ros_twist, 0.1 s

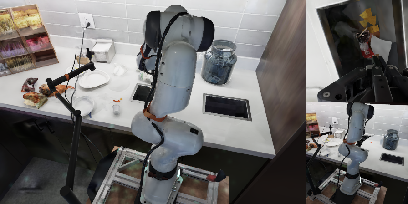R 504 175 67, 0 0 -100, -98 18 0, 4. Camera -397 -75 877, 68 21 -71, 29 -96 0

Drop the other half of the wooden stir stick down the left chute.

twist: {linear: {x: 0.000, y: 0.000, z: 0.000}, angular: {x: 0.00, y: 0.00, z: 0.00}}
gripper: {position: 0.043}
